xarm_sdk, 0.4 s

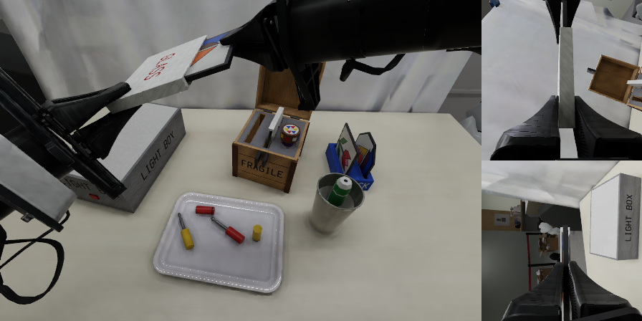R 290 -16 394, 51 79 -34, -6 -36 -93, 5. L 237 108 350, 73 -65 20, -6 -35 -93, 12. Camera 20 -22 492, 68 0 -73, 2 -100 1
right.set_servo_cartesian([290.3, -15.7, 393.6, -109.8, -7.6, -30.4])
right.set_gripper_position(41)
left.set_servo_cartesian([237.0, 107.9, 349.9, -78.2, -17.4, -135.1])
left.set_gripper_position(105)

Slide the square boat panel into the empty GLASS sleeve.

right.set_servo_cartesian([290.6, -2.5, 388.2, -109.8, -7.7, -30.1])
right.set_gripper_position(0)
left.set_servo_cartesian([237.0, 107.9, 350.1, -78.1, -17.4, -135.1])
left.set_gripper_position(0)
